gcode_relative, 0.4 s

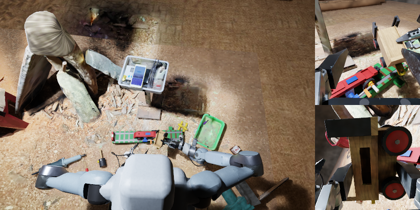R 320 -63 249, 37 91 -19, 45 -35 -82, 57. L 252 74 316, 81 -56 -17, -57 -82 0, 74. Camera 25 -30 1568, 40 1 -92, 3 -100 0

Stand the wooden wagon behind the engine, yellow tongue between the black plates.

T1 G91 G1 X4.3 Y25.3 Z14.3 A6.6 B3.6 C-6.1 S15.4
T2 G91 G1 X0.0 Y0.0 Z0.0 A0.0 B0.0 C0.0 S74.9
